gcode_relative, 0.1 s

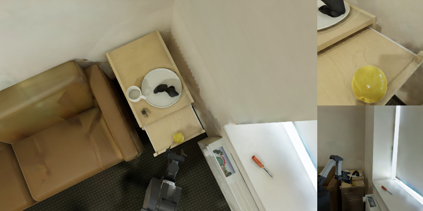R 418 51 29, 88 11 -46, 13 -99 0, 74. Camera 465 198 1503, 11 5 -99, 42 -91 0

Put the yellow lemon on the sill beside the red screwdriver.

G91 G1 X13.3 Y1.9 Z-3.6 A0.0 B0.2 C0.0 S74.0
